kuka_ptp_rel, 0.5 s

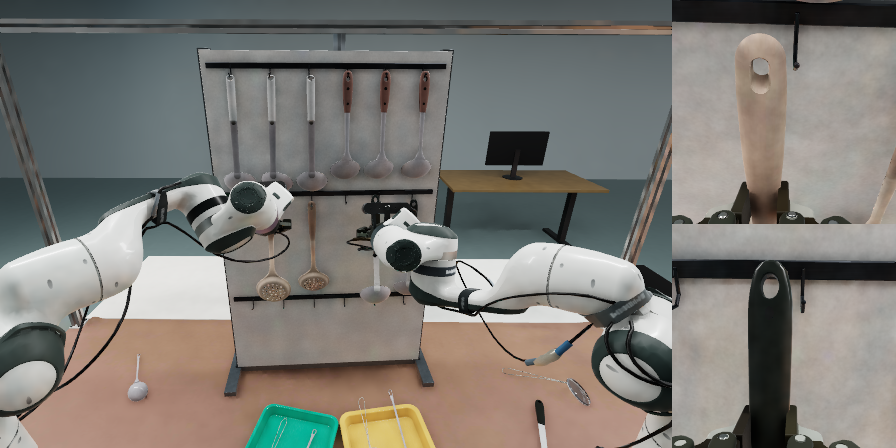R joints -3 0 43 -99 -80 144 87, 626 -105 617, 97 7 -24, 8 -100 0, 24. L joints -14 -7 -23 -99 43 131 -61, 599 203 620, 82 6 -57, 8 -100 2, 20. Camera -394 -2 1057, 92 1 -38, 2 -100 0

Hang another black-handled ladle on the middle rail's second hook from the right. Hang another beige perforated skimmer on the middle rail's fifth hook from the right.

R: PTP_REL {A1 0.07, A2 -0.03, A3 -0.07, A4 -0.06, A5 -0.02, A6 -0.01, A7 0.04}
R: GRIP(0.3)
L: GRIP(0.0)
